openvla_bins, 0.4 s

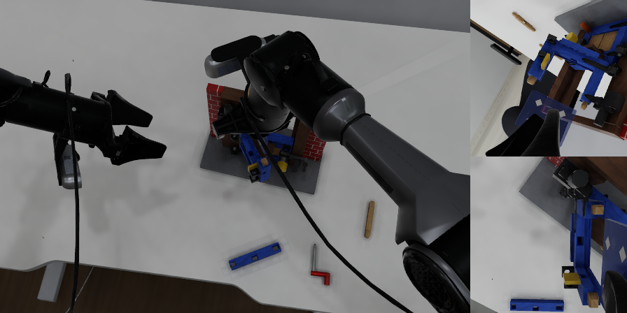R 35 -43 745, -7 24 97, 92 -36 15, 4. L -129 -32 760, 82 19 54, -35 -57 74, 76. Camera 886, 0 -40 -92

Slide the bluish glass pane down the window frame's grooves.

128 130 133 130 127 127 0 128 128 128 128 128 128 195
